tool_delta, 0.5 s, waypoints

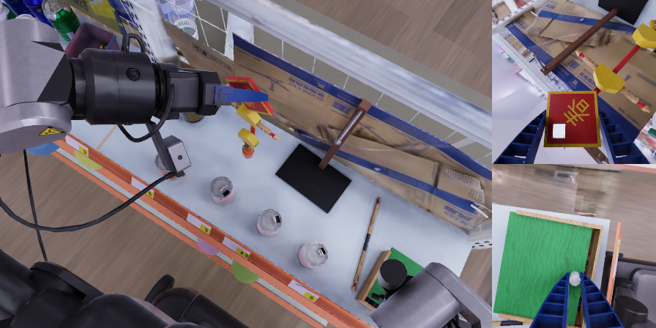R 319 786 -77, 32 94 -13, -39 0 -92, 15. L 2 479 257, 84 49 22, -54 71 45, 65. Camera 843, 0 96 29, 100 0 0

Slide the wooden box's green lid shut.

R497511499500500500494 L500500500500500500459
